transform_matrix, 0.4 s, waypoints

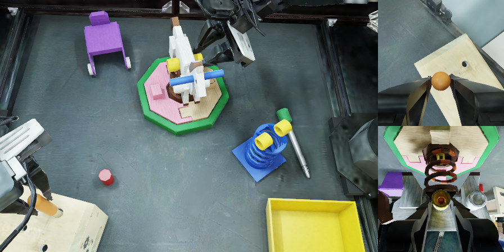R 171 -55 146, -17 70 -70, -96 -27 -3, 28. L -157 193 208, -36 -36 -86, -71 71 0, 19. Camera -261 -11 699, 44 -4 -90, 1 -100 5
right matrix: 0.204 -0.964 -0.173 0.171 -0.666 -0.266 0.696 -0.055 -0.717 -0.027 -0.696 0.146; gripper: 0.028
left matrix: -0.609 -0.705 -0.362 -0.157 -0.604 0.709 -0.365 0.193 0.514 -0.004 -0.858 0.208; gripper: 0.019

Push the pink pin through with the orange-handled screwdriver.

right matrix: 0.204 -0.963 -0.175 0.171 -0.666 -0.268 0.696 -0.055 -0.717 -0.026 -0.697 0.146; gripper: 0.000
left matrix: -0.529 -0.761 -0.376 -0.150 -0.670 0.646 -0.365 0.194 0.521 0.059 -0.852 0.277; gripper: 0.000
